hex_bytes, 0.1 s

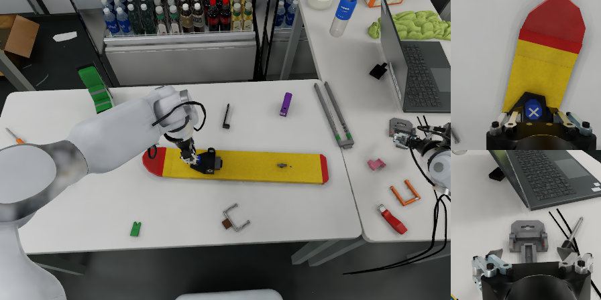R 595 843 494, 18 71 68, 97 0 -26, 90. L -94 851 420, 18 98 4, -21 0 98, 37. Camera 896, 0 88 47, 100 0 0

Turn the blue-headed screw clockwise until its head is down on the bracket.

8008008008008008000007F77F18067E47E6728937
